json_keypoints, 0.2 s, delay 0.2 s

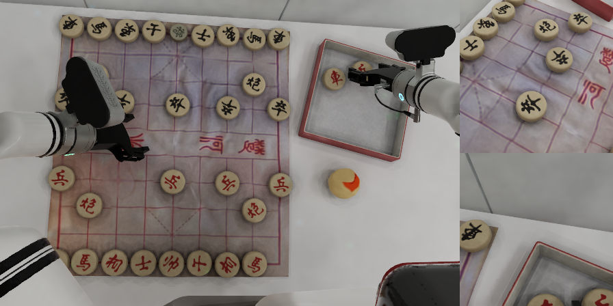R 464 -169 39, 49 9 -86, 18 -98 0, 58. L 322 286 77, 19 -42 -88, -90 -43 1, 57. Camera 153 209 870, 17 -11 -98, -1 -99 11
{"right": {"points": [405.1, -179.8, 142.8, 457.6, -130.7, 39.2, 471.3, -207.2, 39.0]}, "left": {"points": [298.4, 336.4, 183.4, 286.8, 269.1, 77.5, 356.5, 301.9, 77.0]}}

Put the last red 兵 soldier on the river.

{"right": {"points": [412.5, -178.6, 132.4, 464.5, -128.7, 28.6, 478.0, -206.6, 28.1]}, "left": {"points": [298.5, 336.3, 183.5, 286.5, 268.8, 77.6, 357.0, 302.0, 77.1]}}
